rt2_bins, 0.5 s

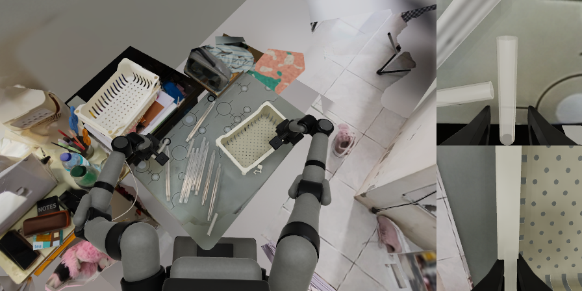R 532 -269 56, -6 17 -98, 74 67 7, 9. L 475 289 13, 0 0 -100, -80 60 0, 31. Camera 47 6 1154, 39 -1 -92, 2 -100 2

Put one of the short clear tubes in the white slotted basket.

0 128 128 128 128 128 128 241 129 127 128 128 128 128 233
